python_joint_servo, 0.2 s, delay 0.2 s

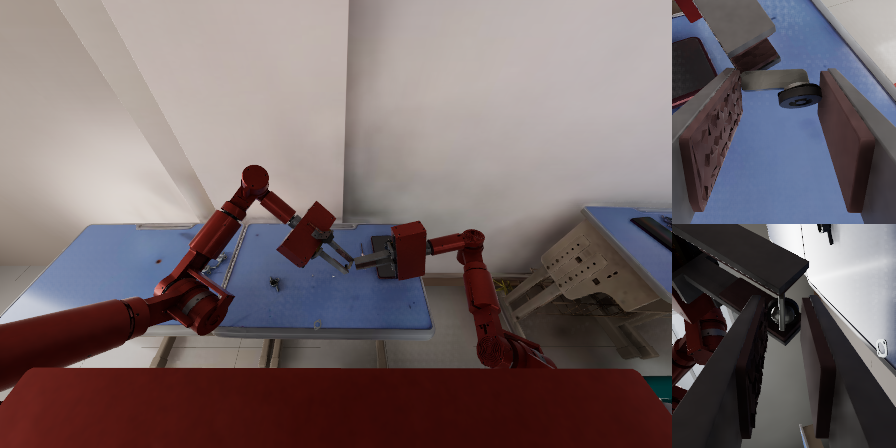R joints 130 -97 -66 -51 57 111 5, 441 -65 115, -14 97 -18, -18 -21 -96, 14. L joints -130 -109 114 -65 -57 96 70, 440 -28 112, -35 -74 -57, -91 42 1, 31. Torso joints 589. Base. Head 0 48. Camera 111 -2 637, 67 0 -74, 0 -100 0
right.servo_j([2.271, -1.691, -1.155, -0.886, 1.002, 1.933, 0.079])
right.gripper.move(0.014)
left.servo_j([-2.272, -1.911, 1.990, -1.142, -0.994, 1.682, 1.228])
left.gripper.move(0.031)
torso.move(0.589)
base.move(0.000, 0.000, 0.000)
head.move(0.000, 0.836)

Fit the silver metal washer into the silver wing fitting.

right.servo_j([2.262, -1.678, -1.211, -0.883, 1.057, 1.897, 0.093])
right.gripper.move(0.012)
left.gripper.move(0.021)
head.move(0.000, 0.835)
